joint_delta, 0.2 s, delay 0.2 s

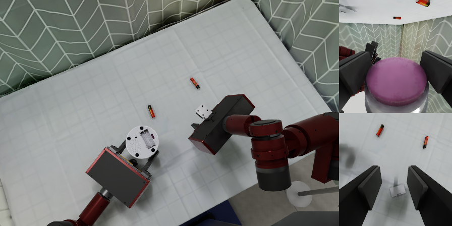R joints 136 -104 22 93 18 -106 -125, 370 -99 119, 42 12 -90, 35 -94 4, 37. L joints -78 -100 109 -96 -86 47 -81, 390 73 100, 43 -90 8, 90 43 1, 70. Camera 210 87 858, 29 -15 -95, -46 -89 0

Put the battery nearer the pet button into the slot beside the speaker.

R500500500500500500500499 L644394441375569381547460
